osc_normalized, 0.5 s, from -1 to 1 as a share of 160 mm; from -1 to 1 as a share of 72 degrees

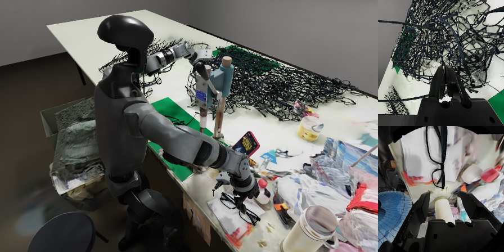R 181 -401 78, 21 -29 -93, 97 18 17, 59. L 492 199 185, 70 -15 -70, -63 -59 -50, 4. Camera -157 -570 665, 43 62 -65, 82 -57 0

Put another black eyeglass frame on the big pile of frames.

[0.000, 0.000, 0.000, 0.000, 0.000, 0.000, -0.46, 0.001, -0.004, -0.001, -0.002, -0.001, -0.001, 1.00]
